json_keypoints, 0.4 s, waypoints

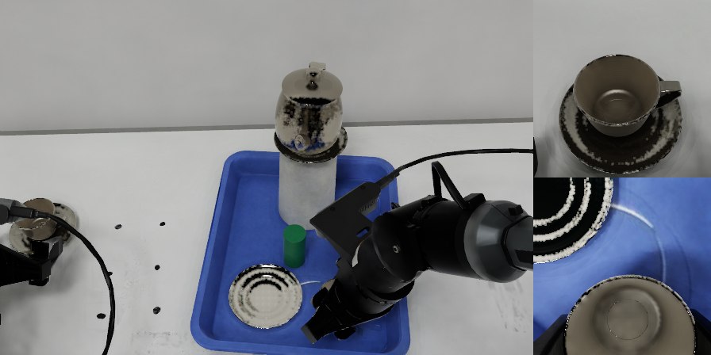R 344 -82 41, 27 22 -94, 62 -79 -1, 55. L 446 334 49, 81 -16 -57, -19 -98 0, 99. Camera 13 -1 620, 68 1 -73, -1 -100 -3
{"right": {"points": [312.0, -107.7, 153.7, 320.9, -52.6, 41.2, 367.0, -111.2, 40.8]}, "left": {"points": [349.1, 352.9, 116.9, 434.3, 275.2, 48.6, 457.5, 392.1, 48.6]}}

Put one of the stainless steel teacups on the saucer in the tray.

{"right": {"points": [311.4, -108.3, 171.2, 324.9, -58.0, 58.7, 363.1, -106.7, 58.5]}, "left": {"points": [349.1, 352.7, 117.0, 433.7, 274.9, 47.9, 457.4, 392.4, 48.4]}}
